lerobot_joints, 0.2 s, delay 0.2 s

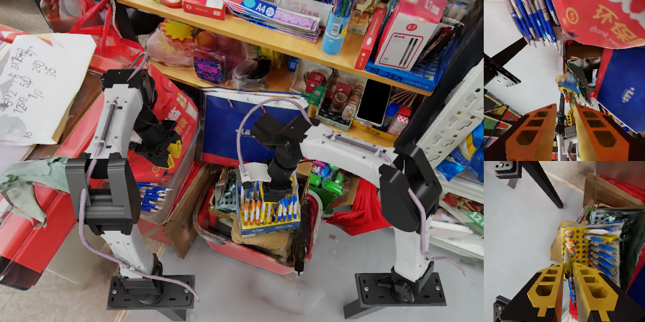R joints 47 115 91 -63 -22 -49, 220 22 95, -24 30 -92, 97 15 -21, 11. L joints 0 102 93 -92 19 -66, 286 255 176, -18 -32 -93, 92 -38 -4, 22. Camera -158 87 959, 49 0 -87, -1 -100 0
{"right_j1.pos": 47.1, "right_j2.pos": 114.6, "right_j3.pos": 90.7, "right_j4.pos": -62.8, "right_j5.pos": -22.3, "right_j6.pos": -49.1, "right_grip.pos": 12, "left_j1.pos": -0.3, "left_j2.pos": 102.4, "left_j3.pos": 93.1, "left_j4.pos": -91.5, "left_j5.pos": 19.1, "left_j6.pos": -65.7, "left_grip.pos": 23}

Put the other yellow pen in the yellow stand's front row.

{"right_j1.pos": 47.1, "right_j2.pos": 114.7, "right_j3.pos": 90.3, "right_j4.pos": -62.8, "right_j5.pos": -22.5, "right_j6.pos": -49.1, "right_grip.pos": 0, "left_j1.pos": 0.2, "left_j2.pos": 102.2, "left_j3.pos": 93.1, "left_j4.pos": -91.0, "left_j5.pos": 17.7, "left_j6.pos": -65.4, "left_grip.pos": 24}
